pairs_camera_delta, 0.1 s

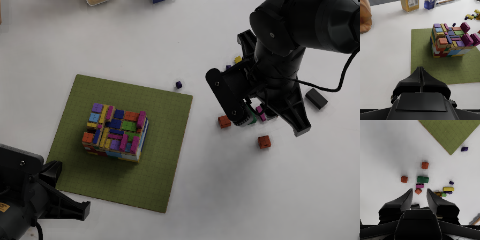R 128 -26 712, 8 37 93, -42 -83 36, 34. L -184 73 709, 23 -38 90, 96 26 -14, 0. Camera 688, -2 -40 -92

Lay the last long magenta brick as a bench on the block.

R: position x=+3 y=+1 z=+1 rotation rx=+0.3 ry=+0.3 rz=-0.7 grip=+1 | L: position x=-1 y=+5 z=+3 rotation rx=-1.8 ry=-0.4 rz=+0.1
